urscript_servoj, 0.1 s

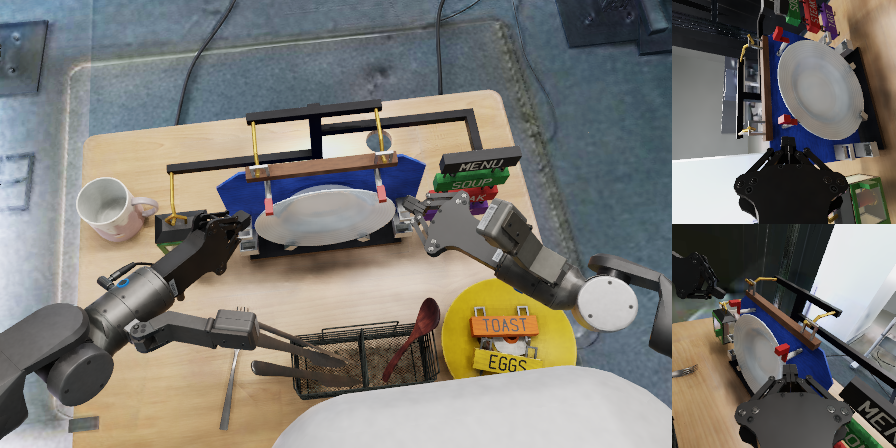R joints 13 74 -59 -125 34 -12 -10, 367 -90 245, 68 71 -18, 73 -63 25, 0. L joints -67 86 107 -129 13 1 9, 372 125 250, 64 -69 -35, -41 7 -91, 0. Camera 96 43 912, 36 -5 -93, -13 -99 0
servoj([0.2299, 1.2936, -1.0251, -2.1739, 0.5900, -0.2115, -0.1824]) # right
rq_move(255) # right
servoj([-1.1675, 1.5023, 1.8641, -2.2545, 0.2194, 0.0133, 0.1489]) # left
rq_move(255) # left

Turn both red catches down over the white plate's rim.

servoj([0.2588, 1.2331, -1.0200, -2.1462, 0.5848, -0.1691, -0.1678]) # right
servoj([-1.1681, 1.4380, 1.8624, -2.2253, 0.2032, 0.0433, 0.1521]) # left
